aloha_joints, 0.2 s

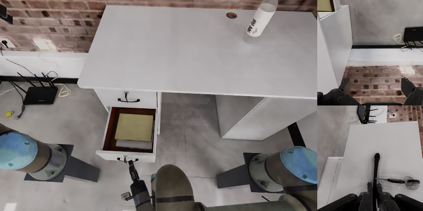R joints 187 -3 86 -228 -157 124, 41 144 -374, 88 42 -23, 20 10 97, 9. L joints 72 -127 111 -103 -81 -16, 373 540 228, 48 1 -87, -2 100 1, 88. Camera -112 -15 560, 49 2 -87, 5 -100 0
[1.262, -2.212, 1.945, -1.796, -1.415, -0.272, 1.00, 3.256, -0.053, 1.508, -3.971, -2.741, 2.170, 0.10]

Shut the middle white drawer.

[1.262, -2.212, 1.945, -1.796, -1.415, -0.272, 1.00, 3.245, -0.052, 1.509, -3.987, -2.733, 2.161, 0.02]
